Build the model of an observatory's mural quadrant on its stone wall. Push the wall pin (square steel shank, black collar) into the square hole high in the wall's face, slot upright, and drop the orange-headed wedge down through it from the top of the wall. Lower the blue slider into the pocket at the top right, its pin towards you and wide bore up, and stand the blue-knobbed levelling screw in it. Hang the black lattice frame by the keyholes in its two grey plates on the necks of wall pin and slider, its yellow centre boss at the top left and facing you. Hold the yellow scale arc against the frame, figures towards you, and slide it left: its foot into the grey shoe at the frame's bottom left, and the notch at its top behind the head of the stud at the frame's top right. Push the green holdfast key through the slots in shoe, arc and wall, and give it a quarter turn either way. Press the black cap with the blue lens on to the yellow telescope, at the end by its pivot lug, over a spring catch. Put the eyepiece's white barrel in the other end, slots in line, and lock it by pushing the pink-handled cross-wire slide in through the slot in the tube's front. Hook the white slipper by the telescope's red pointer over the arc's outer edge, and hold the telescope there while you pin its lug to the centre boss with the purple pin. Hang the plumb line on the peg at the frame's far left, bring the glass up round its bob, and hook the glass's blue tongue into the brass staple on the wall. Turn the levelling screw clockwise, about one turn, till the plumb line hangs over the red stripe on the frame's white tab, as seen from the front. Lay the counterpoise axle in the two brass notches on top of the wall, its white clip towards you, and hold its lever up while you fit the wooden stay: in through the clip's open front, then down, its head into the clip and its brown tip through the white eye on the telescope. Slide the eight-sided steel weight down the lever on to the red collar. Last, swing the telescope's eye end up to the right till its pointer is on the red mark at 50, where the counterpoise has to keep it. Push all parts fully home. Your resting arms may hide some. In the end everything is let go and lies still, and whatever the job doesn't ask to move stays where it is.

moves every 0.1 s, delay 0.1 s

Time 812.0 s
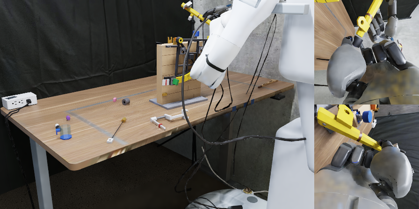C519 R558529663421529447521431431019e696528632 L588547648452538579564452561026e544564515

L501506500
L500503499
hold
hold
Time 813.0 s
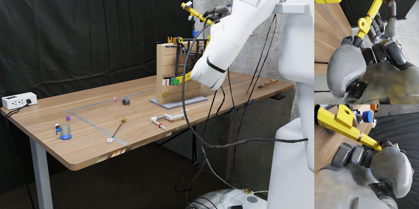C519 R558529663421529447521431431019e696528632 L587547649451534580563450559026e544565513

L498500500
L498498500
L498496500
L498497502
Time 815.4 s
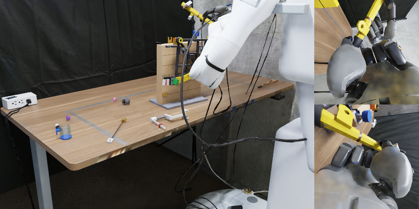C519 R558528663420529447521432430019e696528632 L586546650453535581564450559026e543564514

L491495504
R500502499 L489494504
R500502499 L488493505
R500503498 L490495503
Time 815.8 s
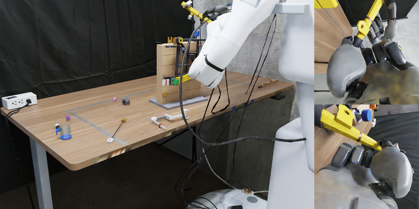C519 R558527664420529447521432430019e696528632 L585546650454535581564451558026e542563515

R500504498 L493497501
R500504498 L495499500
R500504498 L495498501
R501504498 L495498501
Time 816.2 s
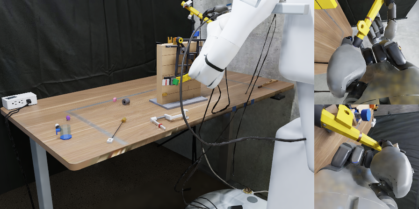C519 R558527664420529447522432430019e696528632 L585546650453535581564450559026e542564515

R501504498 L495498501
R500503498 L495498501
R500503498 L494497501
R500503498 L495497501
R500503498 L495498501
R500503498 L495498501
R500503498 L495497501
R501503498 L495497501
R501503498 L495497501
R500503498 L495497501
R500503498 L494497501
R500503498 L493497502
R500503498 L493497502
R500503498 L492496502
R500503498 L492494502
R500502498 L491494503
R500502498 L490495504
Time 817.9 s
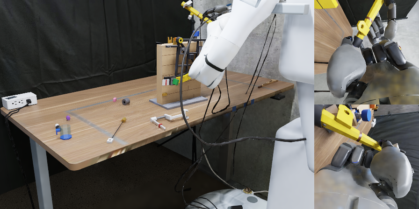C519 R558527664420529447521432430019e696528632 L585546650453535581564451559026e542563515

R500503498 L490494504
R500503498 L489494504
R500503498 L488493504
R500504498 L486492505
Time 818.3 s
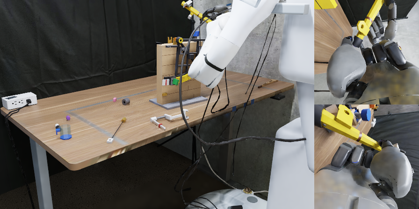C519 R558527664420529447521432430019e696528632 L585546651454536581564451558026e542563515

R500504497 L485492505
R500504497 L484491505501497501490
R501505497 L483490506502497501490
R501505497 L482490506502497501490
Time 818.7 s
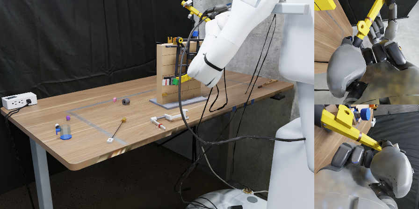C519 R558527664420529448522432430019e696528632 L585545651455536581565451558026e541563516

R501506496 L485492505502496501490
R500507496 L487494503502496501490
R500507495 L490496502502496501490
R501507495 L491496501502496501490
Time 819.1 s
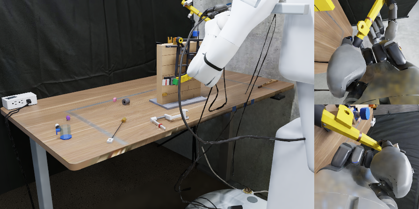C519 R558526664420528448522432430019e696528632 L585545651454536581565451558026e541563516

R501507496 L491496502502497500490
R501507496 L491496502501497500490
R501506496 L490495502501497501490
R501506496 L490495503501497501490
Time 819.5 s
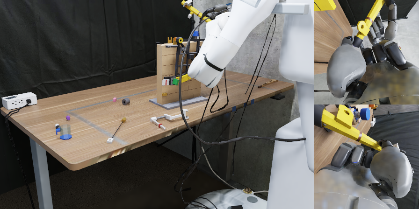C519 R558527664420528448522432430019e696528632 L585545651454536581564451558026e542563515

R501506497 L490495503
R501506497 L490495503
R501506497 L490495503
R501506497 L490495503
R501506497 L490495503
R501506497 L490495503
R501506497 L490495503
R501506497 L490495503
R501506497 L490495503
R501506497 L489495504
R501506497 L488496504
R501506497 L488494503
R501506496 L488491502
R501506496 L487492505
R501506497 L487492507502497501490
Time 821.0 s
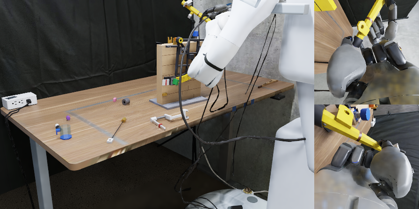C519 R558527664420529448522432430019e696528632 L585545651454536581565451559026e541563516

R501506497 L486492506502497501490
R500506495 L485491504502497501490
R500506495 L483490505502497501490
R500506495 L482489506502497501490
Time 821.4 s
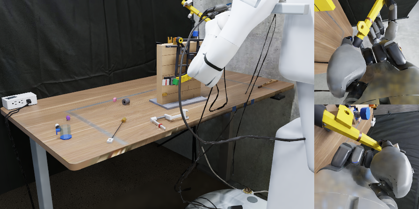C519 R558526665419529448522432430019e696528632 L585545651455536581565451558026e541562516

R500507495 L481488507502497501490
R500507495 L479488507502496501490
R501508494 L478487507503496501490
R501509494 L477487508503496501490
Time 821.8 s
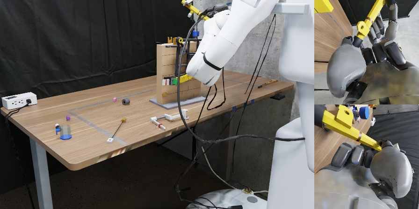C519 R558526665419528448522433429019e696528632 L584545652456537582566451558026e540562517

R501509494 L479489506502495501490
R501510493499498498490 L482491504502495501490
R501510493499498498490 L483491504503495501490
R501510494498499498490 L485492503503495501490
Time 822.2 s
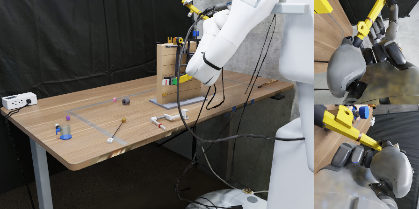C519 R558525665419528448522433429019e696528632 L584545652456537582566451558026e540562517

R501510494498499497490 L487494502503495501490
R501510494498499497490 L488494503502495501490
R501510494499498498490 L488493503502496500490
R501510495 L487493504502497500490
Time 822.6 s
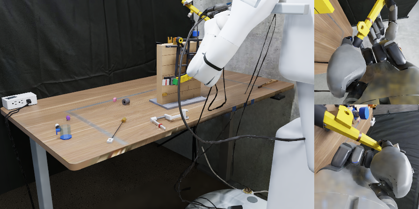C519 R558526665419528448522433429019e696528632 L584545651454536581565451558026e541562516

R501509495 L487493504502497501490
R501508495 L487492503502496501490
R501508495 L487491503502496501490
R501508495 L487491504502497501490
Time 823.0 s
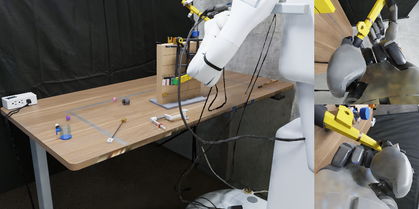C519 R558526664420528448522433429019e696528632 L584545651454536581565451558026e541562516

R501508496 L487492504502497501490
R501508496 L487491504502497500490
R501508496 L487491504502497500490
R501508496 L487491504502497501490
R501508496 L487491504503497501490
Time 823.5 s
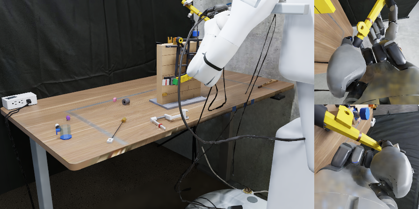C519 R558526664420528448522433429019e696528632 L584545651454537581565451558026e541562516

R501508496 L487491504503497501490
R501508496 L487491504502496500490
R501508496 L487491504502496500490
R501508496 L487492504502496501490
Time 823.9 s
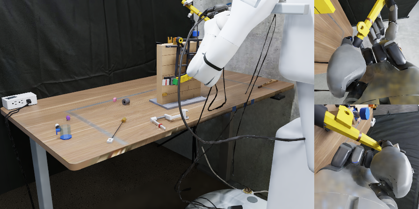C519 R558526664420528448522433429019e696528632 L584545651454536581565451558026e541562516

R501508495 L487492504502497501490
R501508495 L487492503502497501490
R501508496 L490493502503497501490
R501508496 L492495501503497502490
R501508496 L494497500503497503490
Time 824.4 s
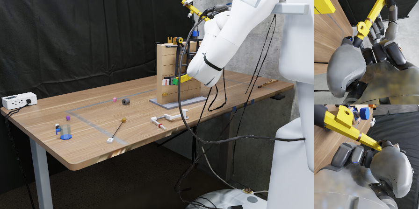C519 R558526664420528448522433430019e696528632 L584545651453535581565452558026e541563516

R501508496 L496498499502498503490
R501508496 L497498500
R501506497 L498499500
R500505498 L500500499502500502490
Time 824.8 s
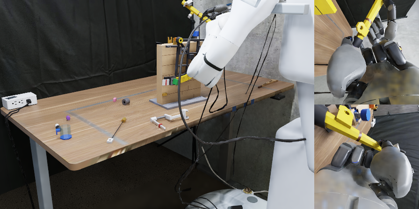C519 R558527664420529447522432430019e696528632 L584546651452532581566453558026e541563515

R500504498 L501500498
R500503498
L500497500
L500497500
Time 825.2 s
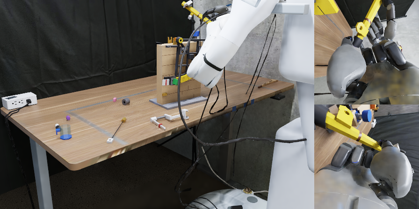C519 R558528663421529447522432430019e696528632 L584546650452531582567453558026e541563514

L500497500
L500497500
L500497500
L500497500
L500498500
L500498500
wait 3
L498498501
L497497502
L495496503501499501490
L493495503
R501502500 L492495504500500501490
R501503500 L491495504499501501490
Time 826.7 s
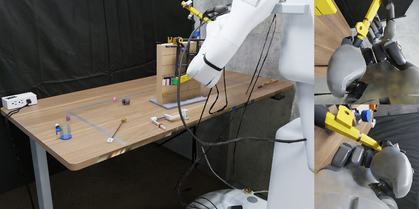C519 R558527663420529447522432430019e696528632 L584545651453531582568453557026e540562515

R501503499 L490495504499500500490
R501504499 L490494504500498498490
R501504499 L490495504502496500490
R500505498 L490497504503496502490
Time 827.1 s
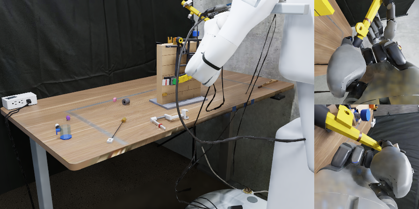C519 R558526664420528447522432430019e696528632 L584545651454532582568453557026e539562515

R501506498 L493499502502497502490
R501506498 L495500500500498501490
R501507498 L497501499
R501507498 L499503499499499499490
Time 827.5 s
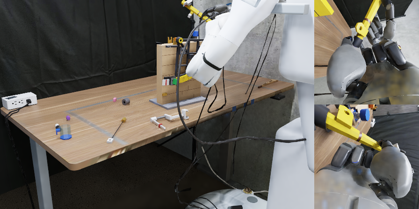C519 R558526664420528447523432430019e696528632 L584545651452531582567453557026e540562515

R501507499 L498503500
R501505499 L498502500
R501504500 L497501501
R501504500 L497501501
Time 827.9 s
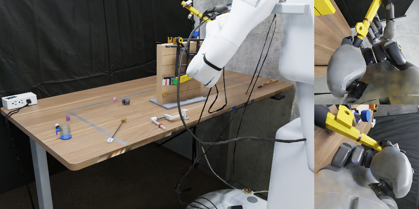C519 R558527663420528447522432430019e696528632 L584545651452531582567453557026e540563515

R501504500 L497501501
R501504500 L497501501
R501503500 L497500501
R500503500 L497500501
R500503500 L497500501
R501503500 L497500501
R501503500 L498500501
R501503500 L498500501
R501503500 L498500500
R501503500 L495499502501498500490
R501503500 L492497503
R501504500 L490495504501497500490
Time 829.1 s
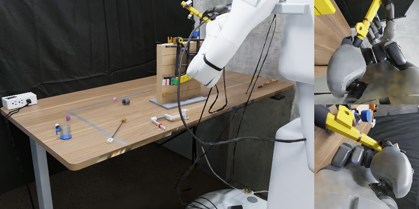C519 R558527663420528447522432430019e696528632 L584545651452532582566452557026e541563515

R501504500 L488494505501497501490
R501504499 L486493506501497501490
R501504499 L485492506502497501490
R501505499 L485493506502496502490
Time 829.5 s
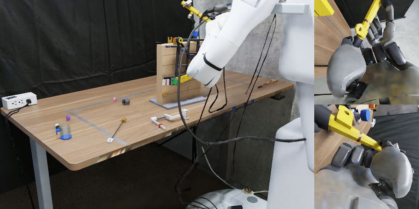C519 R558527664420528447522432430019e696528632 L583544652452531582566451557026e541563515

R501505499 L486494505503496503490
R501506498 L487494504502497503490
R501507498 L487495503500499502490
R501507497 L487495503499499500490
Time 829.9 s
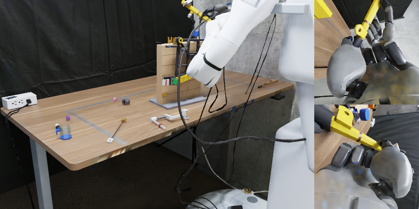C519 R557526664420528447523432430019e696528632 L583544652452530582567452557026e540562515

R502507497 L487495504500497498490
R502508498 L488495504501495499490
R501508497 L488496504502494500490
R501508497 L490498502502496501490
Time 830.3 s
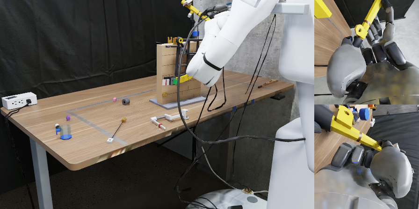C519 R558526664420528447523433430019e696528632 L583544652452532582565451558026e540562516

R501508497 L492500501501498502490
R501508497 L494501500
R502508498 L496502499500499501490
R502507498 L497502499
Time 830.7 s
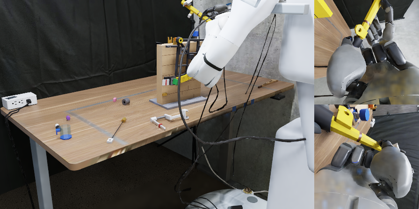C519 R557527664420528447523432430019e696528632 L583544652451531582565451558026e541563515

R502507499 L499503498
R501505499 L501504498
R501505500 L501504498499500501490
R501504500 L501503499
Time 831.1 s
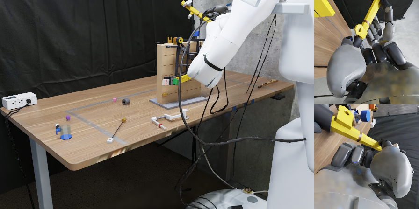C519 R558527663420528446522432430019e696528632 L583545651451531581565451558026e541563514

R501503501
R501502501
R501502501
R501502501
R501502501
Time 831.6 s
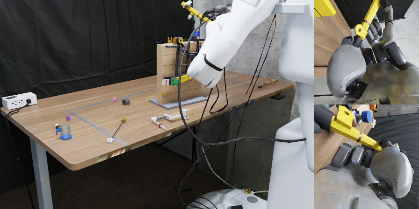C519 R558528663421529446522432431019e696528632 L583545651451531581566452558026e541563515

R501502501
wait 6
L500500500500500500524
L500500500500500500524
L500500500500500500519
R499494503 L505507498
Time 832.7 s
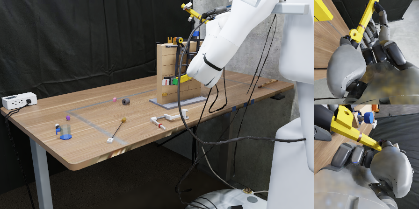C519 R558530662421530446521431431019e696528632 L582543652450530581565451558044e541563515

R499494503 L505507498
R499495502 L504506498
R500497502 L503505499
R500498502 L509505492
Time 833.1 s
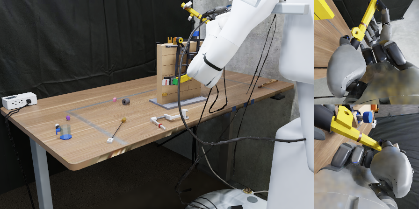C519 R558529663421529446522431431019e696528632 L583544651450531581565452558044e541563514

L513506487
L515505485
L508503491
L507502493
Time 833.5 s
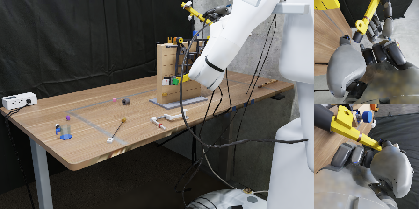C519 R558529663421529446522431431019e696528632 L587546647451531581566452558044e542564511

L506502493
L507502493
L506502494
L505501494
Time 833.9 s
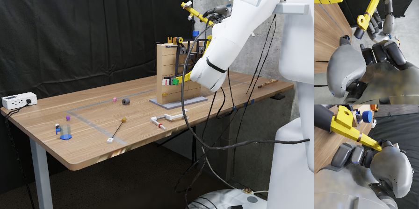C519 R558528663421529446522431431019e696528632 L589547644451531581566452558044e543565509

L505502494
L505502494
L504501496
L502500498
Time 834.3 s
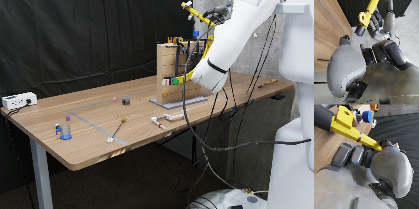C519 R558528663421529446522431431019e696528632 L591548642451531581566452558044e544566508

hold
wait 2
R497498494497496500490 L489504490501495498500
R494495489495492500490 L478509481503490495500
R491493486494489500490 L474515476503489494500
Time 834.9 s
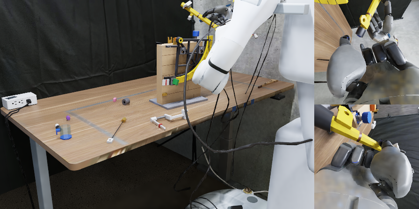C519 R557528661424527441525429434019e695527633 L587548639446530579560448561044e545566502

R494494491496492500490 L484513483501493496500
R494494491496492500490 L484512483501493496500
R493494487495490500490 L477510480502491495500
R492493486494489499490e484497511 L473515477502490494500
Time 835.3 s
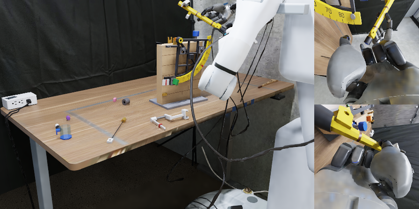C519 R554526657432523431533425443019e691524637 L579552632439532573549443566044e548567489

R495494491496493500490e487499508 L482512484501493496500
R494492491496493501490 L483512484501493496500
R494493487494490500490 L476511481502490495500
R493492486493489499490 L472515477502489494500
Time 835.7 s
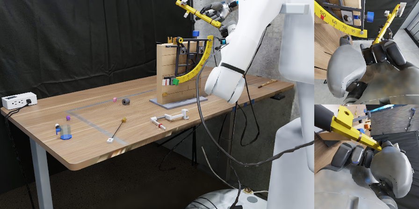C519 R552523652442518420539420454019e686523641 L568556624432534565535437569044e552565477

R495493491496492500490 L482513484501493496500
R495493490496492501490 L481513485501493496500
R495494487494490500490e490490508 L475511482502491495500e504493482
R494493485493489500490e487488509 L471515478502489494500e505492481
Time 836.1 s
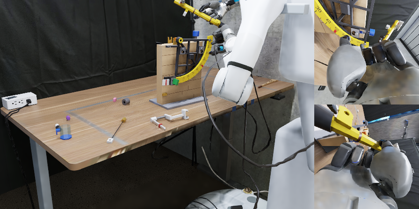C519 R550521649451512414544418463019e681521643 L561560618428536559524433570044e555564470

R496495491496493500490 L481512485501493496500
R497495490496492500490 L481512486500493496500
R496494485495490500490 L474511483501490495500
R495493484494489500490 L470514480502489494500
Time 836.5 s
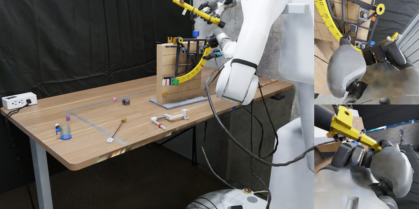C519 R549520645461507408547416473019e677518646 L552564611424540551511430571044e557562465

R496494488495492501490e490491506 L480511486501493496500
R496495488495492501490e491491505 L480511487501493496500
R497495486494490500490 L473511484501491495500
R495494483494489500490 L469514481501489494500
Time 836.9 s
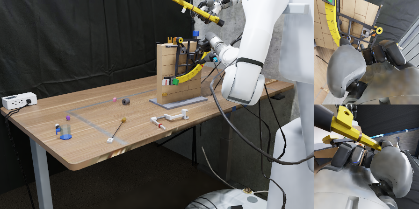C519 R547518640473500404550415485019e671516648 L543568605422545543498428570044e560561462

R496495487496492500490 L478509487501492496500
R497494486495492500490 L478509489501493496500
R497493483493490500490 L472510486501491495500
R496492479493489500490e482492505 L467512484501489494500
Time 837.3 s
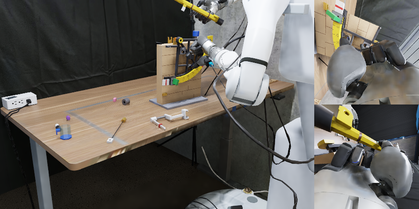C519 R546515635485493401552414498019e665515650 L533572600420549535485428567044e562560460

R497494486495493500490e489491504 L478508489501492496500
R498493486495492499490 L477508490501493496496
R498492482494490499490 L471510488501491494500
R496491478493489500490 L465511486501489493500
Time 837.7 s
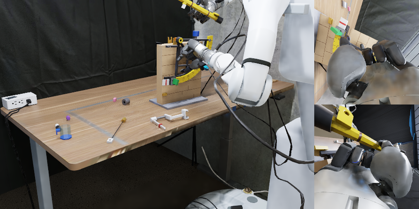C519 R545513629496486401551414510019e659513651 L523576595421555526471429564044e564561460

R498494485495492500490 L477507490501493496500
R499497493498497500490 L476507491500493496500
R500498497 L470510490500491494500
R500499498 L464509488501489493500
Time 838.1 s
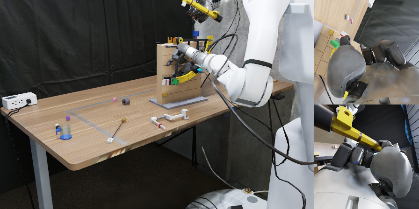C519 R544511626502483402550415516019e655512651 L511581590424563516456432559043e564562461

Re502494501 L475504492501493496500
Re502493502 L475504493501493496500
L469508492501491494500
L463509490501489493500
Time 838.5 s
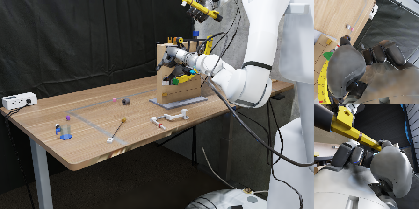C519 R544511626502482402550415516019e656511652 L502584587427568509446435554043e564563463

L474504494501493496500e492503509
L474503494501493496500e491502509
L469507492501491494500
L463508490501490493500
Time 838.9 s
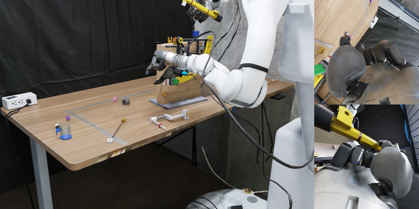C519 R544511625502482402550415517019e656511652 L491588584433574501435440547043e562564467

L473503494501493496500
L473503494501493496500
L469507493501491494500
L463508490501489493500
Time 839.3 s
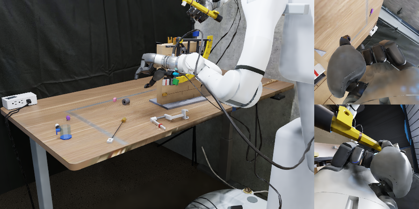C519 R544511625502482402550415517019e656511652 L478592580441581494424447537043e559566472

Re501494501 L474503494501493496500
Re501494501 L473503494502493496500
L469507492502491493500
L463507489501490493500
